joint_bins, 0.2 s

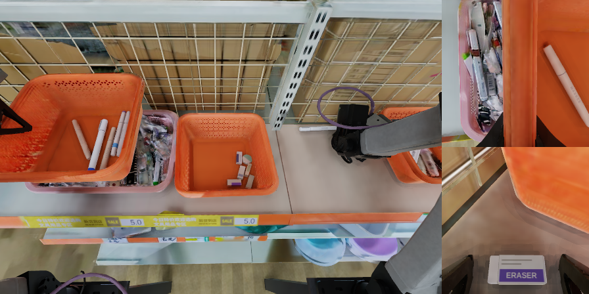R joints -5 120 52 18 44 38, 416 -465 13, 41 -73 -55, -87 -50 2, 67. L joints 27 88 85 -73 20 20, 307 402 221, 36 -21 -91, 3 -97 23, 13. Camera 53 4 553, 53 -2 -85, -1 -100 1

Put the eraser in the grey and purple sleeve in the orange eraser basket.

128 129 128 130 129 128 77 128 128 128 128 128 128 0
